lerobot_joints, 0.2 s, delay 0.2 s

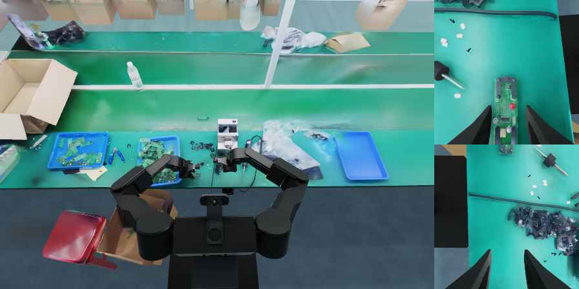R joints -53 31 70 -88 -57 38 68, 406 -66 99, 0 34 -94, 100 1 0, 35. L joints 47 -35 -69 75 38 -54 -36, 402 121 20, -4 -50 -87, -100 7 1, 36. Camera -109 6 1281, 49 -2 -87, -1 -100 2
{"right_j1.pos": -52.7, "right_j2.pos": 31.4, "right_j3.pos": 69.6, "right_j4.pos": -88.5, "right_j5.pos": -57.5, "right_j6.pos": 38.4, "right_j7.pos": 68.0, "right_grip.pos": 35, "left_j1.pos": 46.6, "left_j2.pos": -35.2, "left_j3.pos": -68.8, "left_j4.pos": 75.5, "left_j5.pos": 37.9, "left_j6.pos": -54.4, "left_j7.pos": -35.6, "left_grip.pos": 36}

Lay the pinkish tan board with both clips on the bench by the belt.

{"right_j1.pos": -52.7, "right_j2.pos": 31.4, "right_j3.pos": 69.6, "right_j4.pos": -88.5, "right_j5.pos": -57.5, "right_j6.pos": 38.4, "right_j7.pos": 68.0, "right_grip.pos": 36, "left_j1.pos": 46.8, "left_j2.pos": -34.3, "left_j3.pos": -69.2, "left_j4.pos": 73.2, "left_j5.pos": 36.0, "left_j6.pos": -55.4, "left_j7.pos": -33.4, "left_grip.pos": 36}
